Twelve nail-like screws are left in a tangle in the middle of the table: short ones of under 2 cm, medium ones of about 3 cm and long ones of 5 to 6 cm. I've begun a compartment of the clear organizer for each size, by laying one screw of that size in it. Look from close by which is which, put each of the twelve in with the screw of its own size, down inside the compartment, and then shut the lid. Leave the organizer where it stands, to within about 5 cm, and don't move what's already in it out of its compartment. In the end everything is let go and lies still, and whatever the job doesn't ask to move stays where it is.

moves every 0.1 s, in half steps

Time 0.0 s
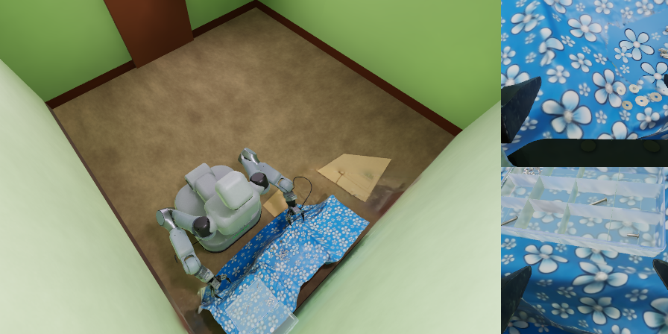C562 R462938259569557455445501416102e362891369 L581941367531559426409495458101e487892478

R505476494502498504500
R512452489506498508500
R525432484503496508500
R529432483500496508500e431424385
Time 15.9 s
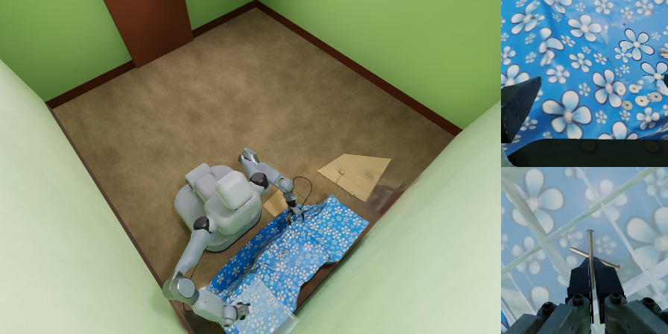C562 R491951236533594508521501402005e412814260 L581941367531559426409495458101e487892478

R500500500500500500508
R500500500500500500508
R500500500500500500506
hold
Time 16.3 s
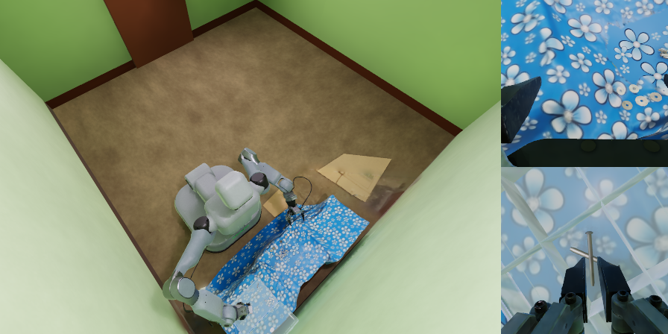C562 R491951236533594508521501402012e412814260 L581941367531559426409495458101e487892478

hold
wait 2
R500470500
R501440501
R517440517499492499500
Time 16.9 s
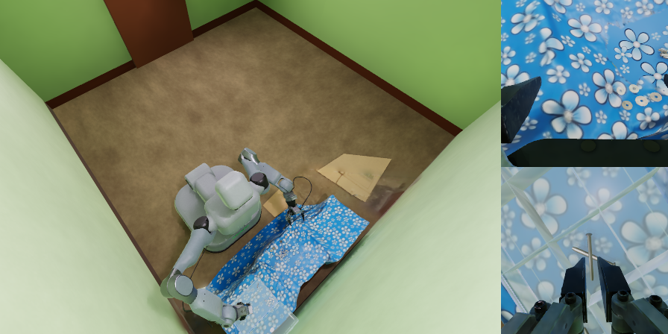C562 R492944236533594508522500402012e410811262 L581941367531559426409495458101e487892478

R529456539500482500500
R534476558501474501500
R542488559500472500500e524494497
R540498563500472500500e528502493
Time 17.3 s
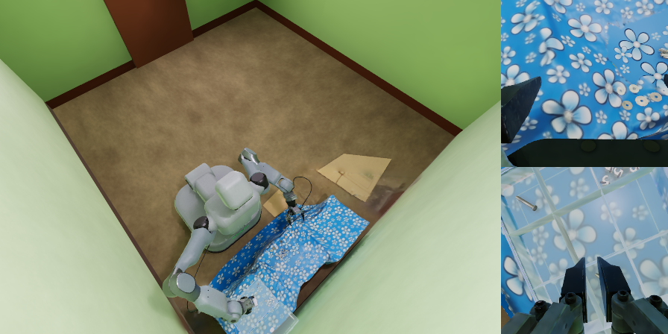C562 R499940246531594513538500408012e414807262 L581941367531559426409495458101e487892478

R542500567500472500500
R542500567501472501500
R541500566501472501500
R540502563500472500500
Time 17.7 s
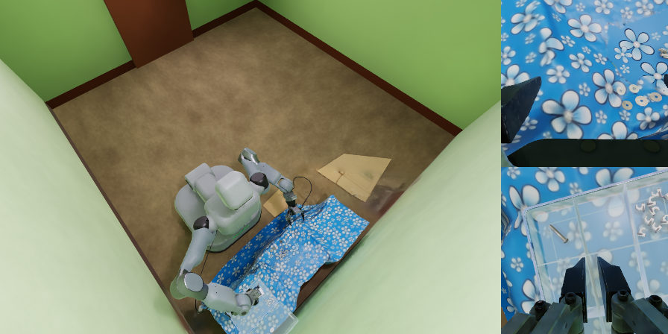C562 R508940259528594519556500417012e423806261 L581941367531559426409495458101e487892478

R539502564503472500500
R538502566501472501500e544506493
R540502560500472500500e545508495
R542504564500472500500
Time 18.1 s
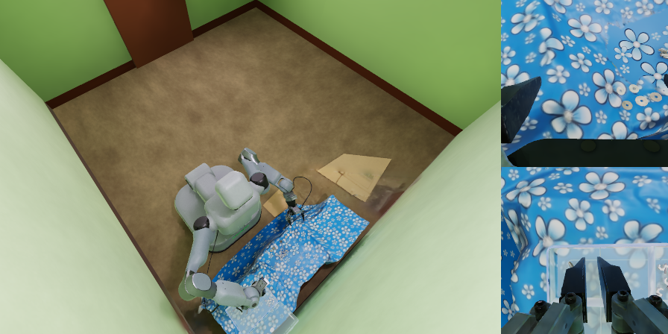C562 R516940271524594524571500430012e433807261 L581941367531559426409495458101e487892478

R539506562501472501500
R539508562501472501500
R540512557500472500500
R540514560500472500500
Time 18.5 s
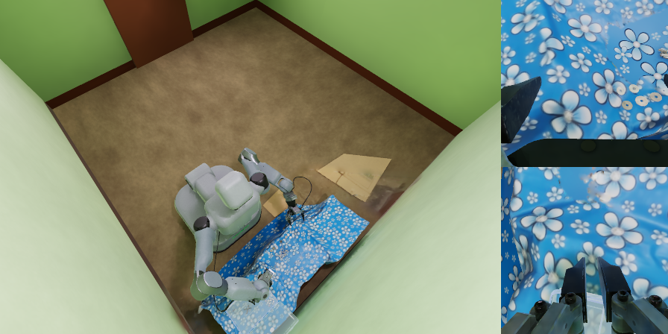C562 R524942283518594529584500446012e446808261 L581941367531559426409495458101e487892478

R539516559500472500500
R539518559500472500500e558524501
R537520557501472501500e557530502
R539522559501474501500
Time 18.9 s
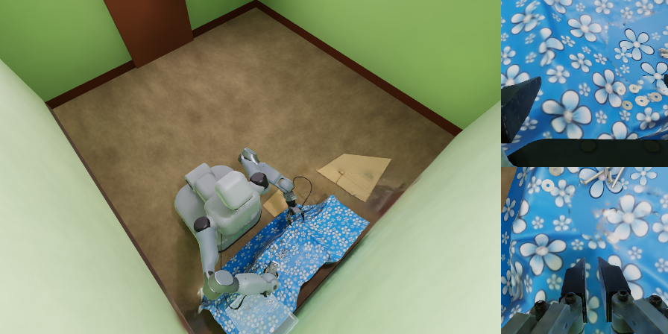C562 R532946295512594532593500464012e458813262 L581941367531559426409495458101e487892478

R540522557500474500500
R537524557500472500500
R539524556500472500500e553548504
R539524556500472500500e545556500
